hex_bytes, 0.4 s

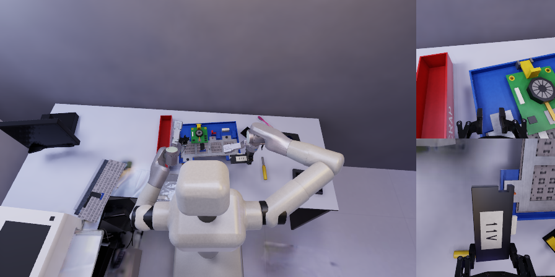R 220 1150 558, -1 100 6, -6 -6 100, 52. L -160 1175 709, 10 58 81, 99 2 -13, 25. Camera 1288, 0 86 51, 100 0 0

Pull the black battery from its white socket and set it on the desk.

770630C117C87EF809D698E0942817446779BC5562
